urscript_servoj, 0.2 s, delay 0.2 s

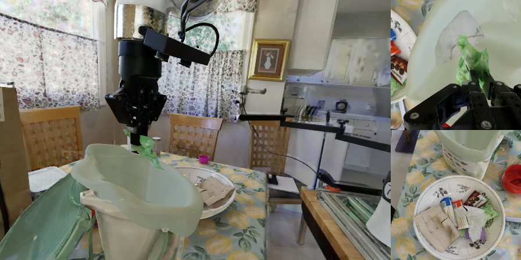R joints -9 13 21 -115 -6 127 34, 582 109 302, -1 0 -100, 34 94 0, 13. Camera 419 466 408, 15 -97 -21, -98 -17 8
servoj([-0.1594, 0.2210, 0.3604, -2.0041, -0.1124, 2.2193, 0.5999])
rq_move(216)

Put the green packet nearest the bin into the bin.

servoj([-0.1597, 0.2194, 0.3605, -2.0111, -0.1124, 2.2340, 0.6007])
rq_move(96)
